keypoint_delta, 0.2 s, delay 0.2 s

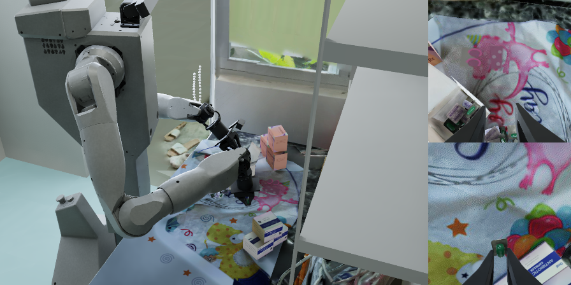R 124 1225 1401, 15 98 9, 99 -15 -3, 12. L 98 1160 1626, 66 69 -29, -31 -10 -95, 28. Camera 1311, 0 56 83, 100 0 0

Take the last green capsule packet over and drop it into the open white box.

R493486515512482565488487563 L517495514467484450499485443
